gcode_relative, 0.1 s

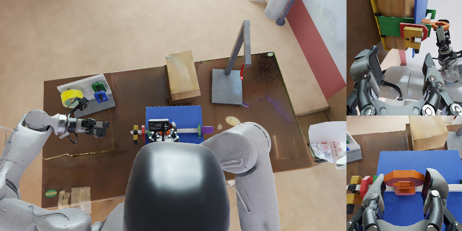R 395 52 252, 89 11 -44, 13 -99 1, 63. L 386 287 193, 14 -93 -33, 3 -33 94, 67. Camera 74 -3 1224, 35 2 -93, 10 -99 1

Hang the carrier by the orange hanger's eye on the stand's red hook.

T1 G91 G1 X0.0 Y0.0 Z0.0 A0.0 B0.0 C0.0 S22.4
T2 G91 G1 X0.0 Y0.0 Z0.0 A0.0 B0.0 C0.0 S68.4
